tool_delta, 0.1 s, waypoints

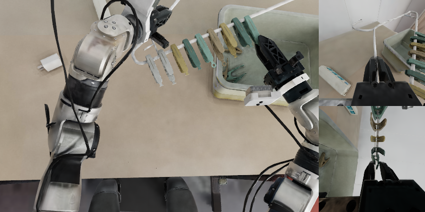R 222 481 253, -48 5 88, -13 -99 -2, 13. L 35 489 322, 60 48 64, 76 -7 -65, 6. Camera 701, 4 97 24, 100 -4 0

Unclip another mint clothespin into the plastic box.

R502505466498499499497 L500500500499500499494
